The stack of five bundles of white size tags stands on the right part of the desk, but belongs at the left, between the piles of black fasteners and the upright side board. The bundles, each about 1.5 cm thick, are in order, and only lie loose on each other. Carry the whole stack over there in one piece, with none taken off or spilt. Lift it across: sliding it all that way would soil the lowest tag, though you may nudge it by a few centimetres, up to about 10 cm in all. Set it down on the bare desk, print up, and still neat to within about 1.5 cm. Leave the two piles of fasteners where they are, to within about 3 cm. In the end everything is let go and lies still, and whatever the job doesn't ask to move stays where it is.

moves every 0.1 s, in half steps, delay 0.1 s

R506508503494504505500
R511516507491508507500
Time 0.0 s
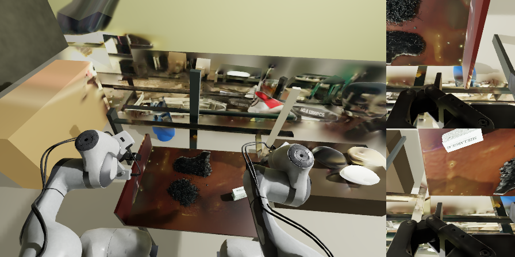C545 R582679366503590544400500506088e554630221 L428679377503590544400499507088e432631228

R526538517478518517500
R541554525467526526500
R557574538454538536500
R568590549445544543500
R573600556437548546500
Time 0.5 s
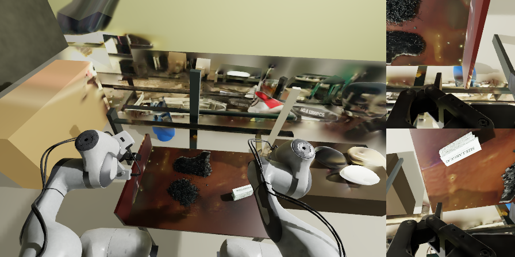C545 R586689367496595531403490520088e557621232 L428679377503590544400499507088e432631228

R573608560433550546500
R569612560431550546500
R565612559431550546500
R561614557431550548500
R557616556433548548500
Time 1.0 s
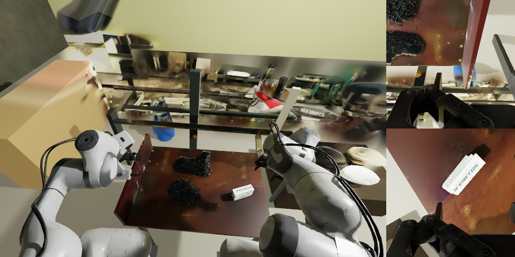C545 R596710374472596499420477555088e566606272 L428679377503590544400499507088e432631228

R548620551433548546500
R542624548435548546500
R529622541437546546500
R520620536439546545500
R511602529446540540500
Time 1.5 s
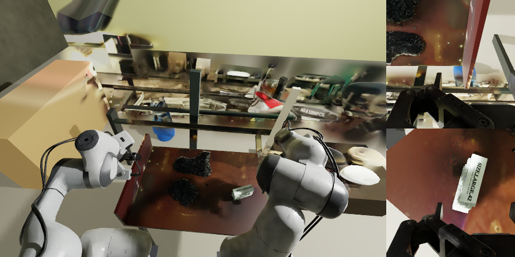C545 R602733379441578478448484584088e577615315 L428679377503590544400499507088e432631228

R505586524452534536500
R501556522465524526500
R496532521474518519500
R496506521483512512500
R498488520491508507500
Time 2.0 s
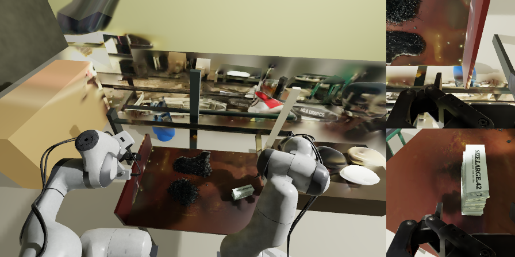C545 R602750380425560473465498594088e587632335 L428679377503590544400499507088e432631228

R500480518494506505500
R500478514496504504500
R499480512496504504500
R499482510496504504500
R499486508498504504500
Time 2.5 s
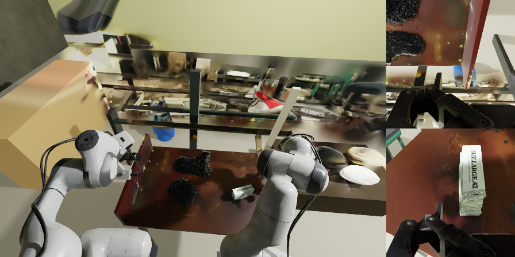C545 R602750381424559473467500594088e588634336 L428679377503590544400499507088e432631228

R501492506
hold
hold
hold
hold
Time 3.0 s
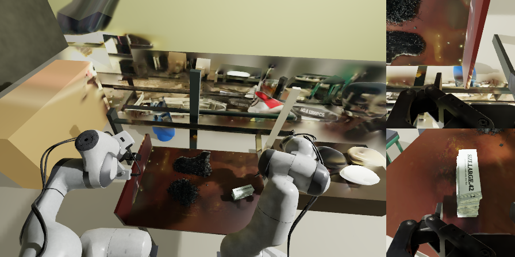C545 R602748382422557474468500595088e589634336 L428679377503590544400499507088e432631228

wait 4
R496510498
R489520495
R475548491
R462572484
R451590479502498498487
R445598474504498498487
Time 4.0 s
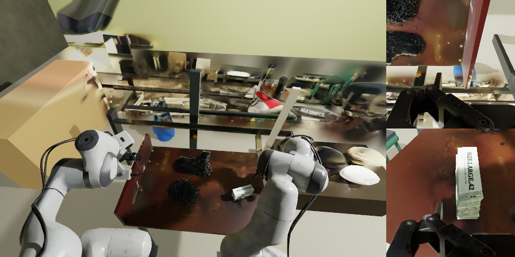C545 R599753381421556473469501595086e589636337 L428679377503590544400499507088e432631228

R447586474504498496482
R453572475506498495492
R465550480506498495490
R476534485507498495500
R486522487507498495500
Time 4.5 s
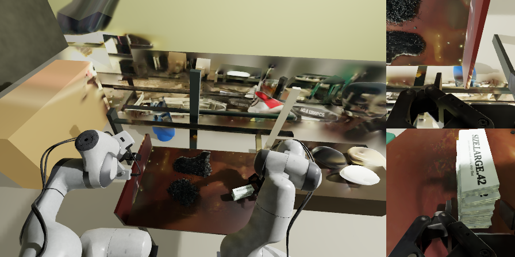C545 R590767378421554473469503595065e588640341 L428679377503590544400499507088e432631228

R493514489507498493500
R497512490507496493500
R497510490507496495500
R495508491507496495500
R495508491506496495500
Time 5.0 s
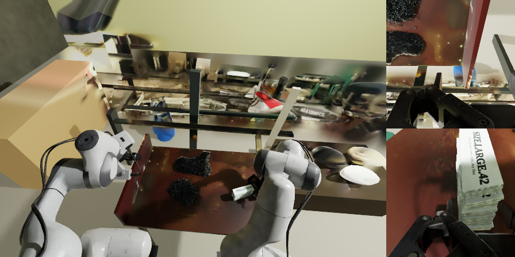C545 R589768378421555473469502595063e588640341 L428679377503590544400499507088e432631228

R495506491506498495460
R495500493504498496460
R497500492502500496460
R499502492500500498460
R502504496500500498461
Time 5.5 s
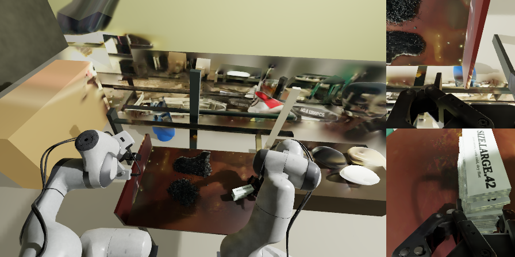C545 R588768377422557473468500595039e587638341 L428679377503590544400499507088e432631228

R502504496500500500462
R502504496500500500462
R502504496500500500462
R502504496
R500504498
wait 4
R500494498
R500484498
R498458498
R496430498
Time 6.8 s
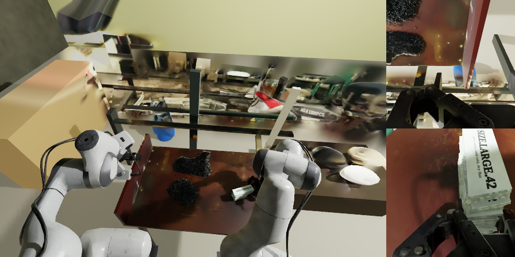C545 R588768377422558474468500595038e586637340 L428679377503590544400499507088e432631228

R479414494
R462404488
R458416483
R458434481
R474454485494500501490
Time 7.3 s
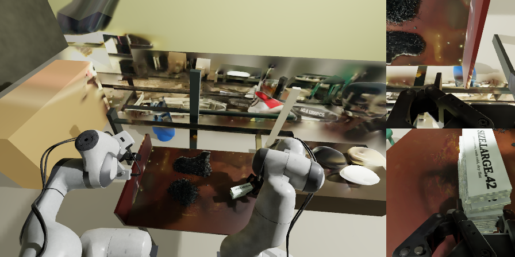C545 R584760376422558475468498595038e583631335 L428679377503590544400499507088e432631228

R489468489494500501490
R500474496494500499490
R504476500494500499490
R504476502494500499490
R504474502494500499490
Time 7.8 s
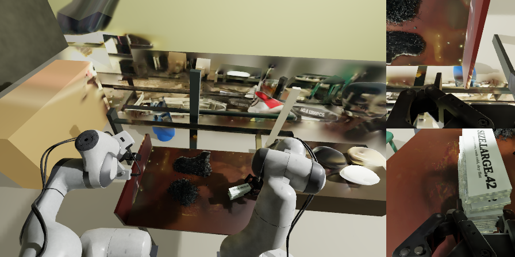C545 R581758374422558475468498595038e581628333 L428679377503590544400499507088e432631228

R502476502
R500478502
R498484502
R498490500
hold
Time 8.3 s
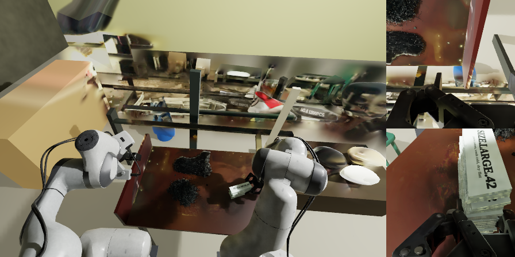C545 R581755374423559474468500595038e581626332 L428679377503590544400499507088e432631228

hold
hold
R502504504
R502504504
R502504502
R502506502
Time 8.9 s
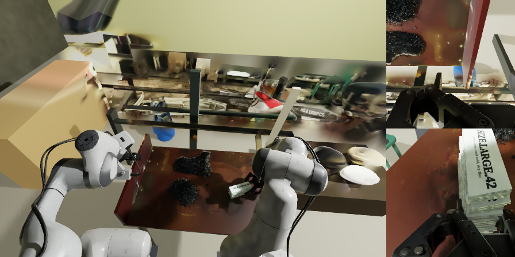C545 R581754374423558473468500595038e581626331 L428679377503590544400499507088e432631228

R502506500
R502506500
hold
hold
hold
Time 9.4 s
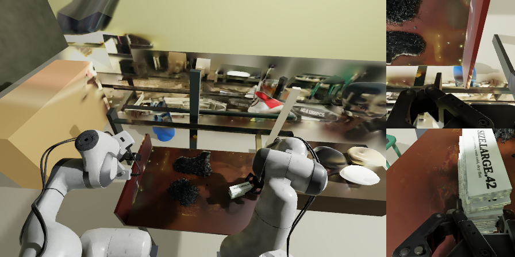C545 R581755374423557473468501595038e581627332 L428679377503590544400499507088e432631228

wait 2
R486498504
R473496507500502500490
R438494517500506500490
R408494527500512500490
R367494537502518500490
R340496543504522496490
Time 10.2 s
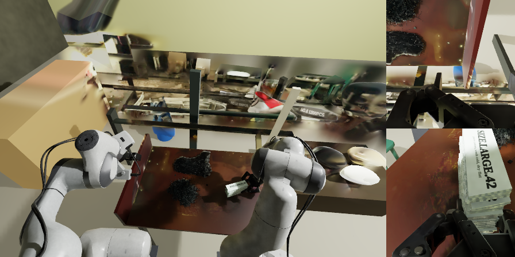C545 R574755377421555473469501595038e580627332 L428679377503590544400499507088e432631228

R324496542503524494490
R317494539503524492490
R321494537503526492490
R327496536501526492490
R331496534501528492490
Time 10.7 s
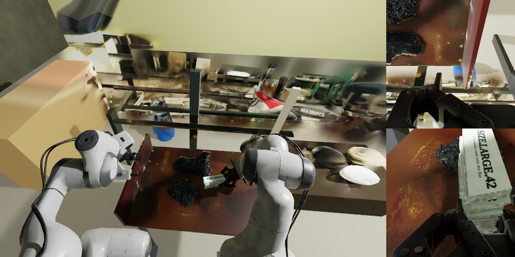C545 R540754388418554482478500598038e570623331 L428679377503590544400499507088e432631228

R335498535501528492490
R339500535501528492490
R341502534501528492490
R343504536499528492490
R345506536499528490490
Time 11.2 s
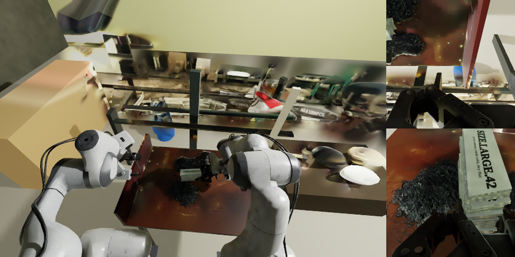C545 R506753396416554492491500600038e559622330 L428679377503590544400499507088e432631228

R350508539499528490490
R352512545499528490490
R361518548499526492490
R371524547497524492490
R384536546497522492490
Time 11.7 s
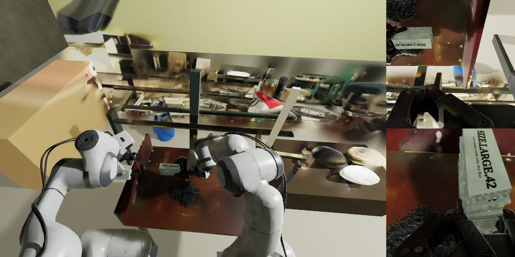C545 R474750403416554502503499600038e548623330 L428679377503590544400499507088e432631228

R397544546497518492490
R416560540499516492490
R432574536499512490490
R457588529499512490490
R476596523499510490490
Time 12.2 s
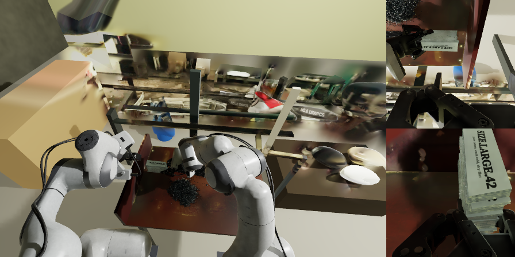C545 R454754409416554506507500600038e540630336 L428679377503590544400499507088e432631228

R494590517499510492490
R504582514501508492490
R507566509503508492490
R509554507505508491490
R511540507505508489490
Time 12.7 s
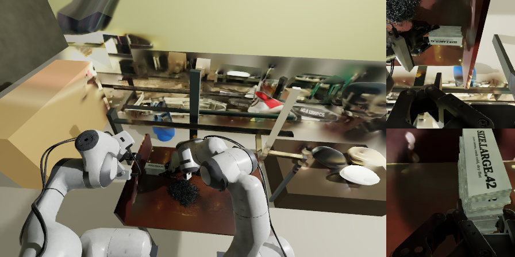C545 R450765410416554506509503600038e537638342 L428679377503590544400499507088e432631228

R513530505505506489490
R512526503505506489490
R514524500503506490490
R514526498503506490490
R514526496503506490490
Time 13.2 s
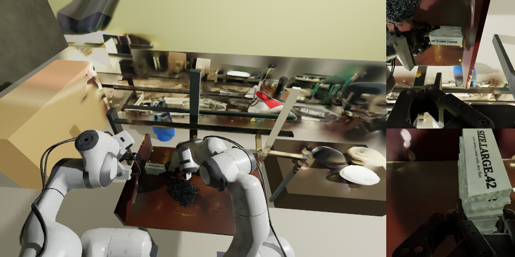C545 R450767412416554507509502600038e537640343 L428679377503590544400499507088e432631228

R511524495503504490490
R507516493501502494490
R509514493
R509514491
R509514491
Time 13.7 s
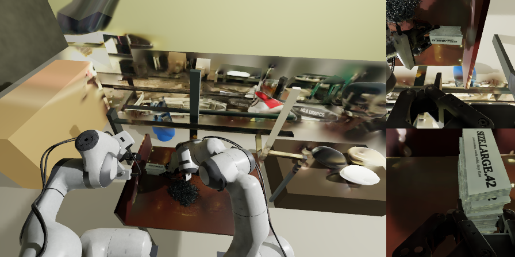C545 R450768412417556509511500599038e536640343 L428679377503590544400499507088e432631228

R509512491499500494540
R511512491499500494540
R511512491499500494540
R511510491500500496540
R517502490500500498531
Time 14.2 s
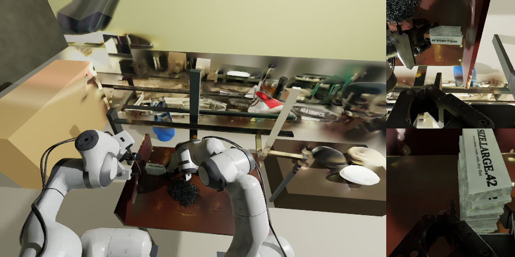C545 R451769412418557510512500599061e536640342 L428679377503590544400499507088e432631228

R523492491500500498521
R535468492500500500512
R547444493
R561408491
R571382486
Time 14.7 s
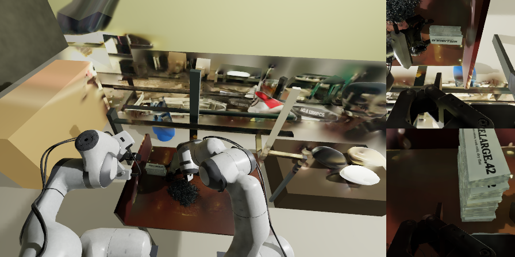C545 R455768412420558511513499599088e537637341 L428679377503590544400499507088e432631228

R572370482
R567368474494496505500
R553392470493494505500
R539416469493494505500
R525448469493494505500
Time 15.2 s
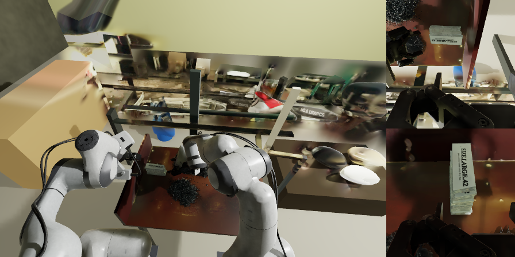C545 R465750413420558513514497599088e543626332 L428679377503590544400499507088e432631228

R515470472492496503500
R509482477492496503500
R506484481493496505500
R504484485493496505500
R505482487493496505500
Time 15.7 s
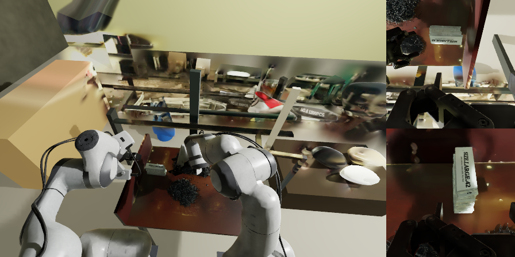C545 R467747411420559512513497599088e544622328 L428679377503590544400499507088e432631228

R505482489494496505500
R505486493
R504492496
R500496496
hold
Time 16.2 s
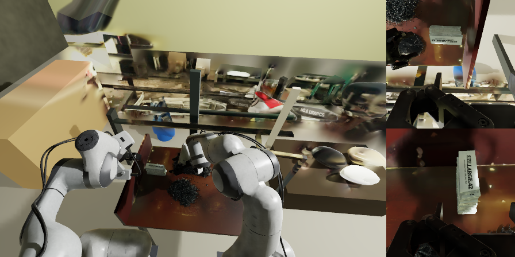C545 R468745410418557510512500599088e545621328 L428679377503590544400499507088e432631228

R496502498
R496502500
hold
R500502504
R500502504
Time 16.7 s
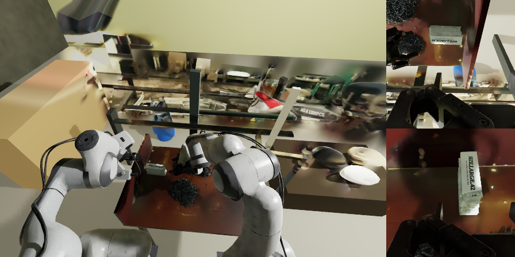C545 R468744409418557509511501599088e546621327 L428679377503590544400499507088e432631228

R500502504
R500502504
hold
hold
hold
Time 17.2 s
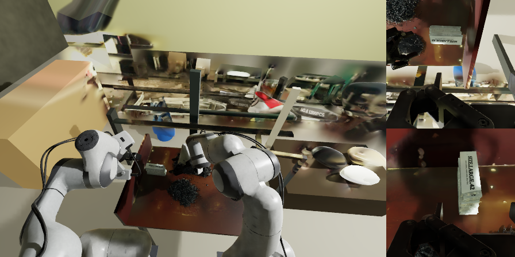C545 R468744409418557509512501599088e546621327 L428679377503590544400499507088e432631228

hold
hold
hold
hold
hold
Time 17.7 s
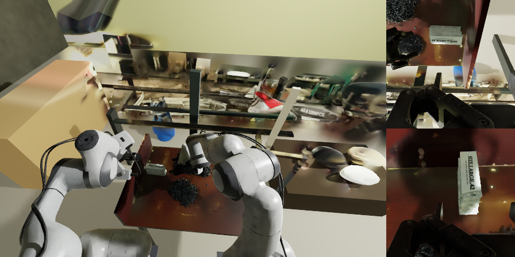C545 R468744409418557509512501599088e546621327 L428679377503590544400499507088e432631228

hold
hold
hold
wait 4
R500504500
done
